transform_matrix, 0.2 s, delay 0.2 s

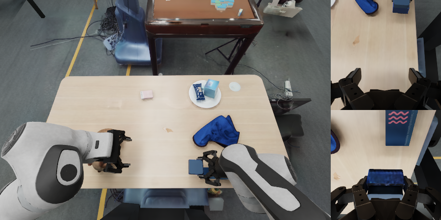R 368 -170 111, -3 57 -82, -100 -6 0, 59. L 396 137 236, 5 -45 -89, -99 -12 0, 85. Camera 349 -18 794, 39 4 -92, 8 -100 -1
right matrix: 0.048 -0.998 -0.028 0.368 -0.820 -0.056 0.570 -0.170 -0.571 -0.004 -0.821 0.111; gripper: 0.059
left matrix: 0.103 -0.993 0.055 0.396 -0.884 -0.117 -0.453 0.137 0.457 -0.001 -0.890 0.236; gripper: 0.085

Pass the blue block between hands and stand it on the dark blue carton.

right matrix: 0.051 -0.998 -0.033 0.362 -0.816 -0.060 0.575 -0.209 -0.576 -0.002 -0.817 0.108; gripper: 0.019
left matrix: 0.126 -0.990 0.057 0.397 -0.888 -0.139 -0.439 0.201 0.443 0.005 -0.897 0.229
